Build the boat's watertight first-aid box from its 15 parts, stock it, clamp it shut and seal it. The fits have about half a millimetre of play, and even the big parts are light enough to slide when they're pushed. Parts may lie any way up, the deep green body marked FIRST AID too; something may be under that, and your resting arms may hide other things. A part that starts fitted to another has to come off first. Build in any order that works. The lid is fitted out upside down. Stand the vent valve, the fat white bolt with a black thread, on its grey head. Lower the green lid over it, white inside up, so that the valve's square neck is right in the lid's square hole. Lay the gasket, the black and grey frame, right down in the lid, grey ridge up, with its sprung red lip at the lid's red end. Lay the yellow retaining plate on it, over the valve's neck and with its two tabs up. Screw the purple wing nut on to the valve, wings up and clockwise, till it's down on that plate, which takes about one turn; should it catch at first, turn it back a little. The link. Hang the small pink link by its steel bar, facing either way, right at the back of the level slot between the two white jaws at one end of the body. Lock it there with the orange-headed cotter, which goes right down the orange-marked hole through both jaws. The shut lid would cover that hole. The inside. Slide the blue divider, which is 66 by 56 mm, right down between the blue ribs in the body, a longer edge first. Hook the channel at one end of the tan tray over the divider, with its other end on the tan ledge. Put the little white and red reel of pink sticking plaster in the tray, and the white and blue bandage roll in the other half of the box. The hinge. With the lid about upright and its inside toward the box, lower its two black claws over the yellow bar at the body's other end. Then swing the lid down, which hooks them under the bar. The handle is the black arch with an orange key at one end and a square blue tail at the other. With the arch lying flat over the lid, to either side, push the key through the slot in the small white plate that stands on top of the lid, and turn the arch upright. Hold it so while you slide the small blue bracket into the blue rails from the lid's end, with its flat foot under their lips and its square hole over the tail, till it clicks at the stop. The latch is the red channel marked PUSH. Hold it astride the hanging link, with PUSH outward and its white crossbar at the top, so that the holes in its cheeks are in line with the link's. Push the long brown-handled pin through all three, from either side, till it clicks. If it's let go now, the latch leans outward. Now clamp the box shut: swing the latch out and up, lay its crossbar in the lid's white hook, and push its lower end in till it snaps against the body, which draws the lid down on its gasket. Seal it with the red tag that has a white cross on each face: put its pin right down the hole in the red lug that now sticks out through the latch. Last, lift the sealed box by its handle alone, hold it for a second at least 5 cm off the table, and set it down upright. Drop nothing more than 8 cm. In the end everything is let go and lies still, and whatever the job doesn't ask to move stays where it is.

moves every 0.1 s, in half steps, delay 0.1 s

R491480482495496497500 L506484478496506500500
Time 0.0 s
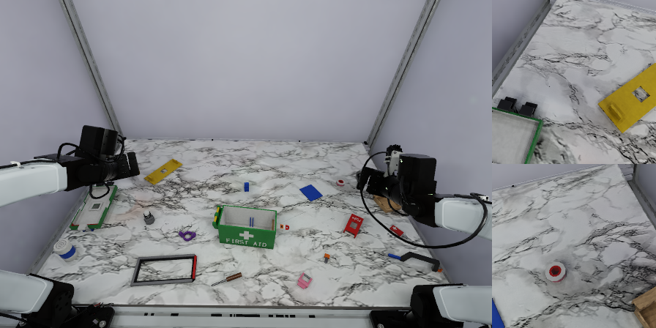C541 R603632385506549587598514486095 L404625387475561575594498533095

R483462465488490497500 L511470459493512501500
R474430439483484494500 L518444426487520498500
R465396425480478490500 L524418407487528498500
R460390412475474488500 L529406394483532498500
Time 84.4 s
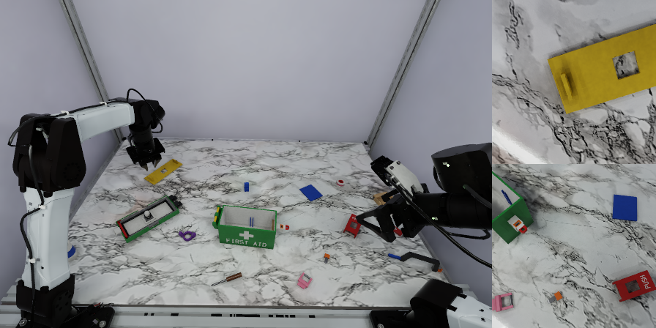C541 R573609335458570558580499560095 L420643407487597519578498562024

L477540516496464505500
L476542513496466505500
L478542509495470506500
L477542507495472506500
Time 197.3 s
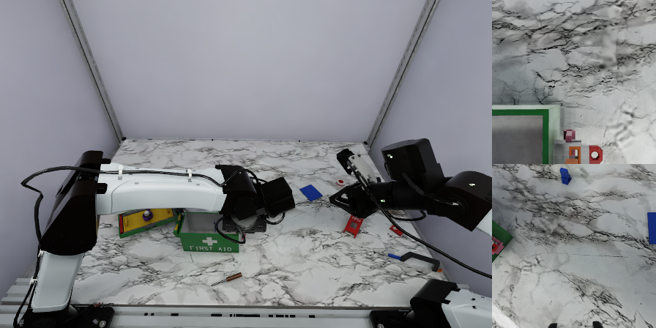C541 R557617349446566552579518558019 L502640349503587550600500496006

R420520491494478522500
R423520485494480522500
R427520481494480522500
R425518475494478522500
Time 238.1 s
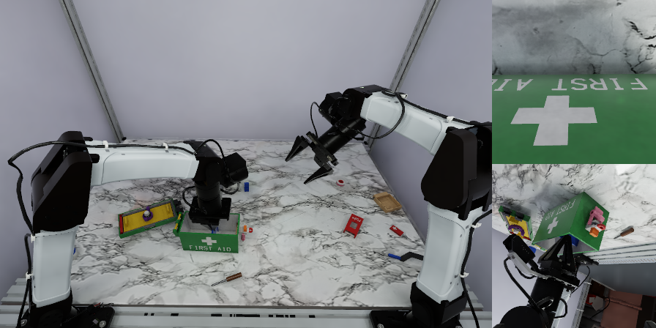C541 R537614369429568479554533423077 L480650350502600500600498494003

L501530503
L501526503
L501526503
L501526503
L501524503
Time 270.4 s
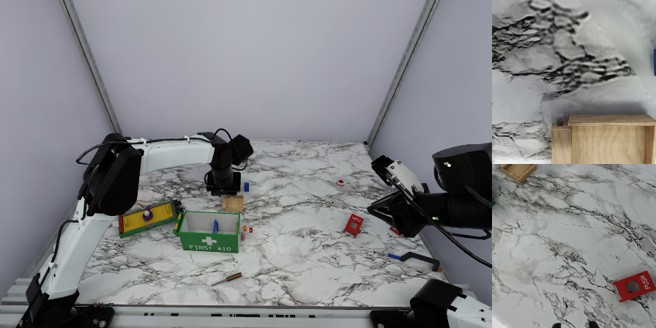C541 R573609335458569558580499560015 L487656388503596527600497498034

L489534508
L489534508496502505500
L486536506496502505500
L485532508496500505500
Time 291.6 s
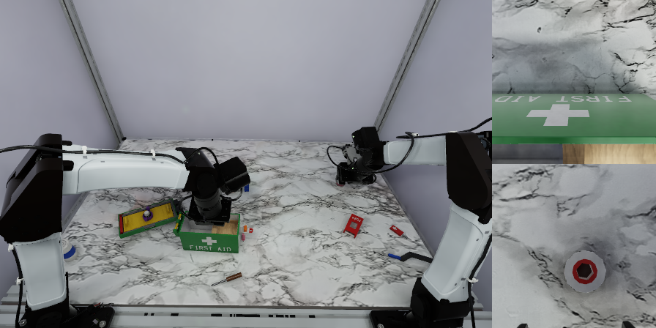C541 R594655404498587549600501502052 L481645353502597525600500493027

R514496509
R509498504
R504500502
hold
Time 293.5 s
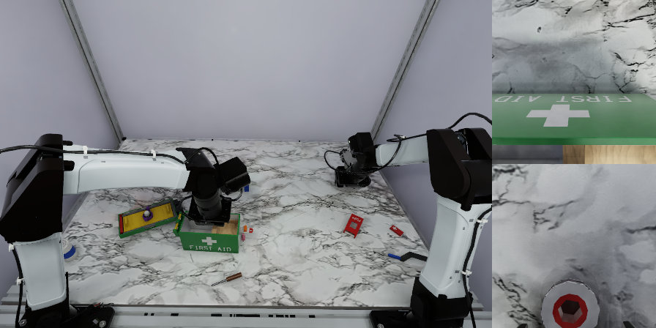C541 R596664409501588547600498502052 L481645353502597525600500493027

R495506520507500503500
R494500517507500503500
R495496515507500503500
R495496511505500503500
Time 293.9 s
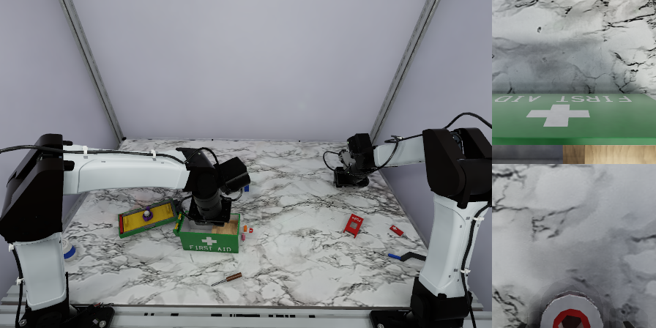C541 R596665410501588547600498502052 L481645353502597525600500493027

R495496511505500504500
R495496511505498504500
R495496511
R497498507
R497498505
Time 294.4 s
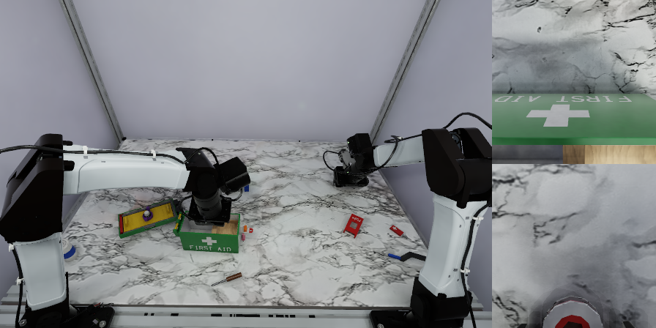C541 R596665411500587548600499502052 L481645353502597525600500493027

R496498503
hold
hold
hold
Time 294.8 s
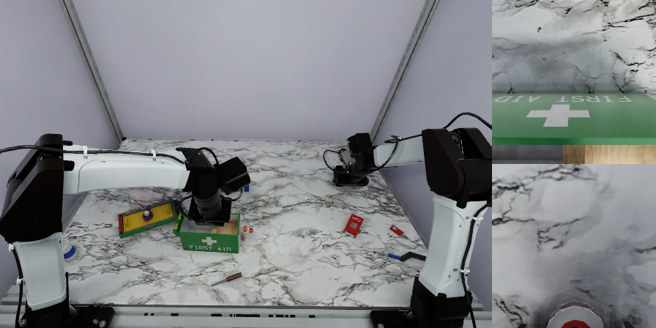C541 R596665412499587549600500502052 L481645353502597525600500493027

hold
R501500498500500500460
R501500498500500500460
R501500498500500500463
R501500498500500500470
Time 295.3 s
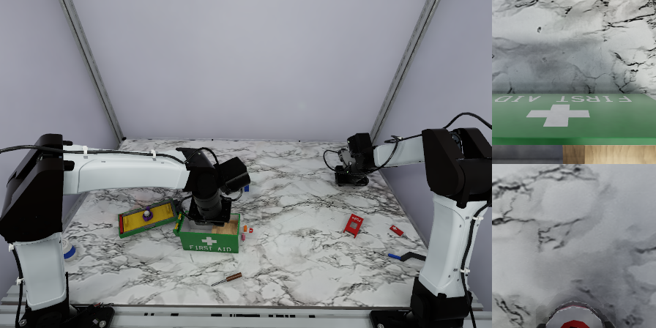C541 R596665412499587549600500502032 L481645353502597525600500493027

R501500498500500500470
R501500498500500500470
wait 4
R499480497 L486480502502504496500
R499460497 L471458506503508493500
R467440486500500513490 L446428505506516487500
R434420475501498525490 L420400504510520483500
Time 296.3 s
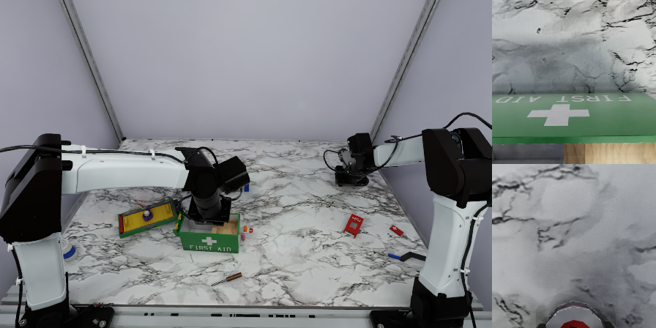C541 R595665411499587549600500502032 L480644353503597525600499491027

R414410467503498535490 L412396498513522482500
R405416461503498539490 L418408490514524485500
R408438456499498539490 L428436483511526492500
R412458447494498539490 L426454478509526495500
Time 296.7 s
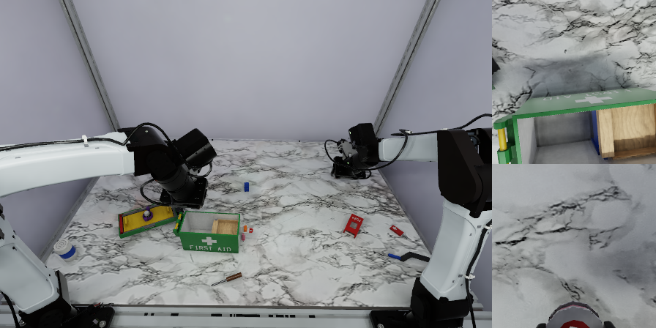C541 R586652410487583553599513504032 L469627354516593533598489483027

R415468441490500540490 L421460475510526498500
R417468442490498540490 L420460473511524496500
R412458447492498540490 L418456467516526494500
R412454447494498541490 L420462464518526495500
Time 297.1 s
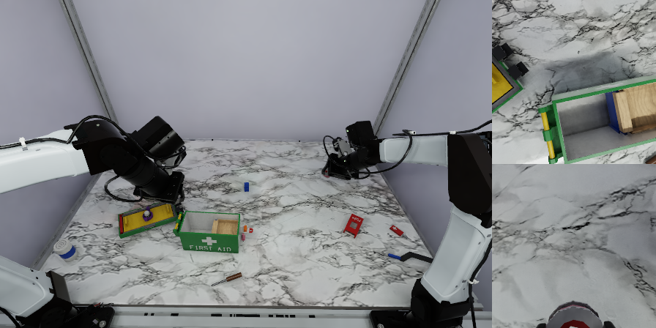C541 R575647405472580552595530505032 L458618352524590538595487472027

R415456450496498540490 L423472461517526497500
R413454450498498541490 L425476457521526499500
R411448455500498542490 L427484458522528500500
R415448459501500540490 L433492459521526501500
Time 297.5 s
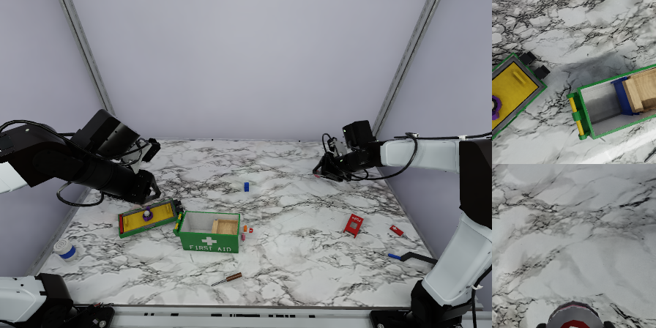C541 R564642399458575551588546505032 L446611348531583546591487462027

R413444460500498542490 L439496460521524503500
R413444460500498542490 L447502459522524506500
R419448461501498540490 L454510462519522507500
R417446460500498542490 L461514466517520506500
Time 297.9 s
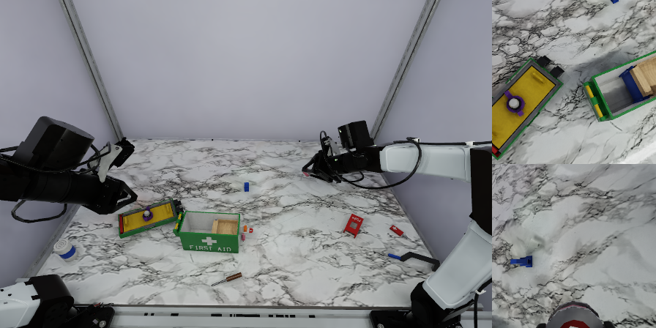C541 R553636394445567551579561505032 L436607342536576554588492452027

R415442459502498543490 L471514473515518505500
R420442464502498541490 L479518479511516505500
R418440463502498543490 L503518495509518500529
R416436462503500544490 L523516507507520495529
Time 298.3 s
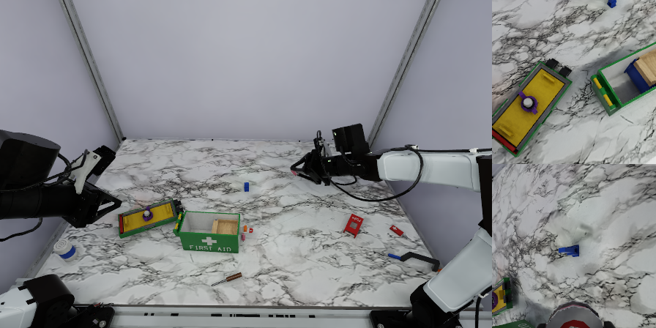C541 R541630389434556550567574506032 L431606338539570559584498447033

R424440464502500541490 L537512515507522490518
R422436463503500544490 L553502528512526484500
R422432465503500544490 L564496537518530477500
R429436468504502542490 L568496539518532477500
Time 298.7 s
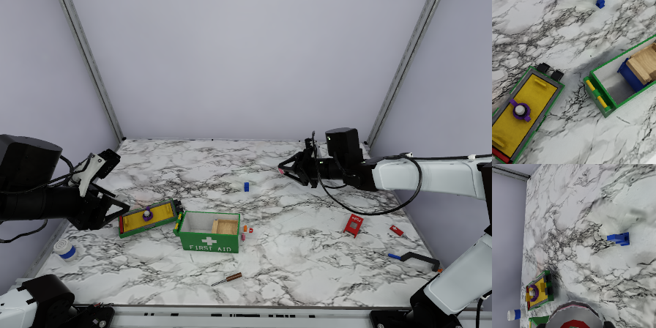C541 R530624384425544550553584506032 L434608340546568557580497440056

R425432466504502542490 L572490539519534474500
R427432467503502544490 L576480541523536471500
R434436471502504541490 L571478536523534471500
R432440470502504541490 L575478538525536470500
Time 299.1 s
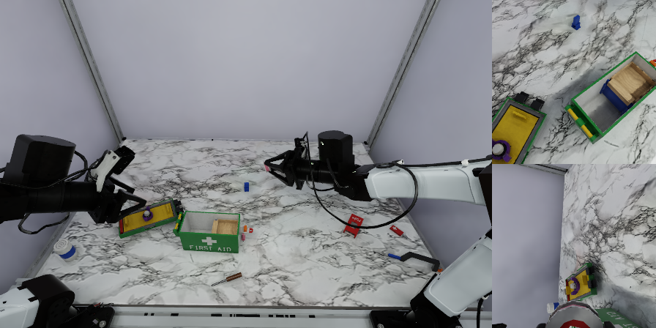C541 R518616379417528548536593508032 L442609345558561554571493430056

R430446471502504543490 L577478539526538468500
R437460474500504538490 L570478534525534470500
R442466477499504535490 L575476538526538468500
R450464478500506533490 L581470539530542466500
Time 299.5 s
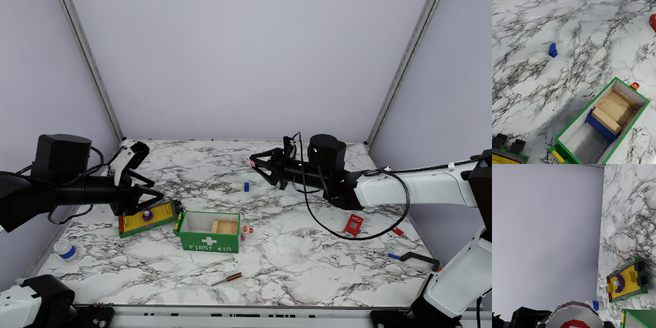C541 R507608374413512547519598510032 L451609351571551548560490421056

R467470486499506526490 L587466544534546461500
R481478493500506518490 L592466544535548459500
R496486500499506511490 L592462540539548456500
R499490502501506507490 L591456537540550455500
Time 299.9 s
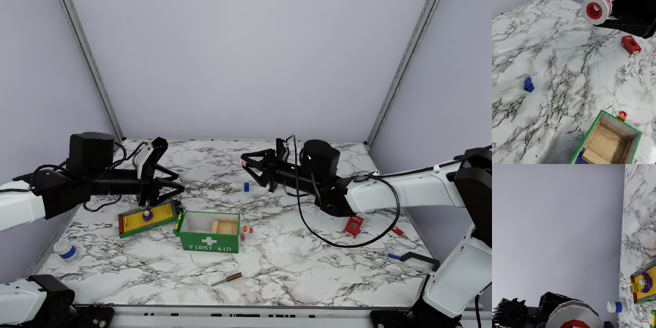C541 R502605371412504548510599509032 L464610360585538537544488411056

R498496499499504506490 L589452532540550455500
L583450526539548456500
R497502496 L561444512533538463500
R497506496 L552430507535534464500
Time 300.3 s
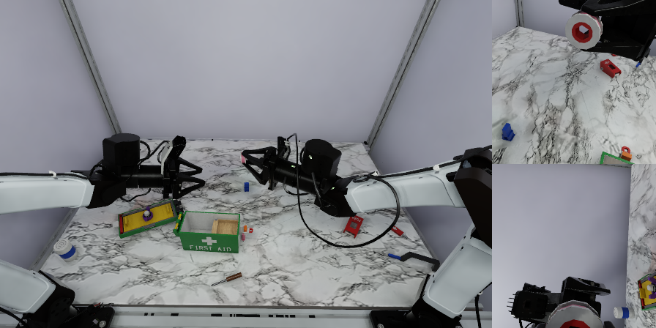C541 R502603372413501550507599510032 L476613368595522524526491404056

R497510496 L547428500533532467500
R499510497 L545440504530530470500
R499508497 L538456500523528475500
R501504498 L525462494518522482500
